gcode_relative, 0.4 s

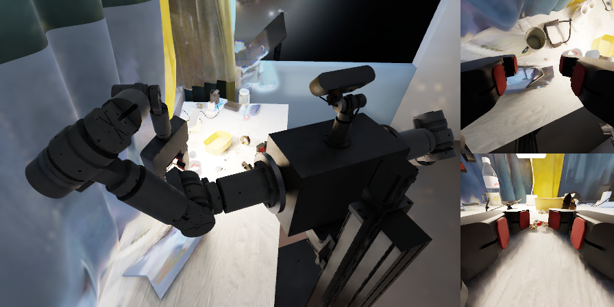R 557 -49 20, 41 91 -7, 91 -42 -1, 24. L 324 421 221, 31 -2 -95, 60 -78 21, 106. Camera -431 449 981, 71 -25 -66, -33 -94 0

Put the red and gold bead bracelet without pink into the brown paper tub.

T1 G91 G1 X-0.5 Y-0.4 Z22.4 A-0.8 B0.3 C0.0 S14.1
